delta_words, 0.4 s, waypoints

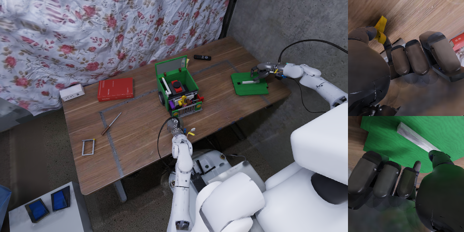R 551 898 842, -22 98 -3, 6 -1 -100, 23, tips -61 -145 231, -61 -177 229, -25 -142 141, -5 -144 132, 11 -151 128. L 27 935 457, -6 99 8, -52 -10 85, 8, tips -65 155 212, -67 177 217, -35 149 126, -22 154 116, -3 163 109. Camera 963, 0 86 51, 100 0 0

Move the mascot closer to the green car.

R right 0 tipaway 0 open 3t501499500i500500500l500500500 L right 4 down 10 away 3 tipaway 0 close 8t500500500i500500500
